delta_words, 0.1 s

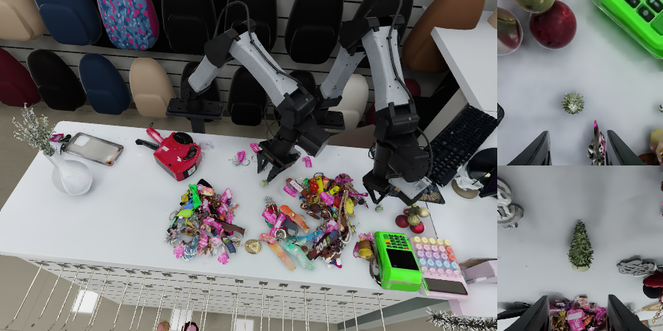R 77 692 454, -34 89 -30, 67 1 -74, 39. L 403 682 378, 22 94 -27, -78 0 -62, 37. Camera 748, 3 82 57, 100 -4 0

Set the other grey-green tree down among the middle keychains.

R left 3 down 1 away 1 tipleft 1 close 1 L open 1
